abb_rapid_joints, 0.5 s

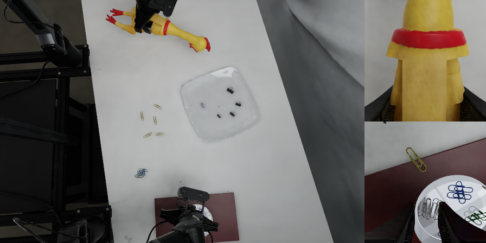R joints -4 104 -58 0 50 -67, 305 -315 51, 0 0 -100, 90 -43 0, 23. L joints 10 99 -69 0 67 33, 315 313 125, 0 0 -100, -52 -86 0, 54. Camera 319 -160 757, 4 19 -98, 98 -21 0
T_ROB_R: MoveAbsJ [-3.5,103.6,-57.6,-0.4,49.6,-67.3], vmax, fine, tool0;
T_ROB_R: g_MoveTo 23.0;
T_ROB_L: MoveAbsJ [9.6,98.7,-69.5,0.2,67.1,33.4], vmax, fine, tool0;
T_ROB_L: g_MoveTo 54.3;

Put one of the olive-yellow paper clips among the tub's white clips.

T_ROB_R: MoveAbsJ [4.6,106.6,-59.2,-0.8,47.8,-99.2], vmax, fine, tool0;
T_ROB_R: g_MoveTo 25.0;
T_ROB_L: g_MoveTo 50.4;
